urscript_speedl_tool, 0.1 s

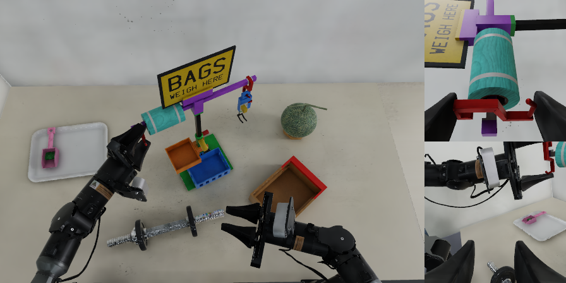R 39 698 151, -96 8 26, 27 26 93, 35. L -159 668 326, 52 4 86, -3 100 -2, 67. Camera 1046, 0 90 43, 100 0 0

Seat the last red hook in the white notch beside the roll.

speedl(in_tool([0.000, 0.000, 0.000, 0.00, 0.00, 0.00]), a=5) # right
rq_move(167) # right
speedl(in_tool([-0.030, 0.007, 0.018, 0.00, 0.00, 0.00]), a=5) # left
rq_move(190) # left
